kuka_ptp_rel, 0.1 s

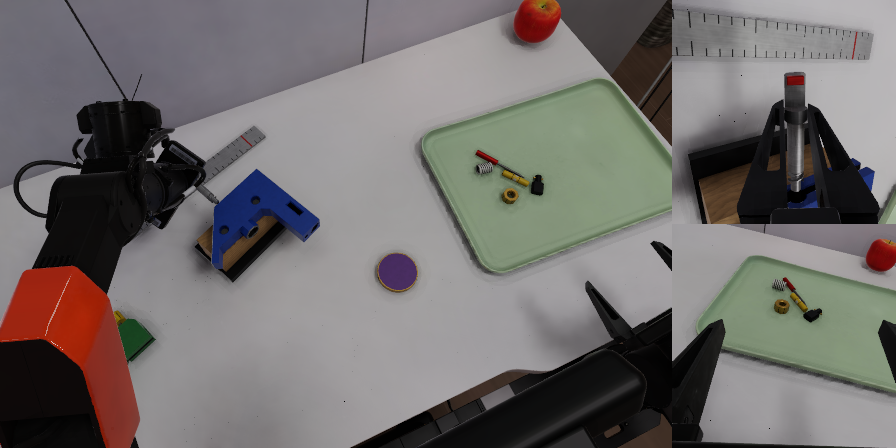R joints 0 1 -1 1 5 -11, 128 -318 120, 100 7 -5, 8 -98 18, 94. L joints -20 126 -108 34 -5 -51, 491 145 83, 49 -29 -82, 37 -78 50, 14. Camera 91 90 687, 38 -17 -91, -40 -92 0

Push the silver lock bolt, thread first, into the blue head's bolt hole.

L: PTP_REL {A1 -0.14, A2 -0.49, A3 1.13, A4 -0.80, A5 0.03, A6 -0.05}
L: GRIP(0.0)
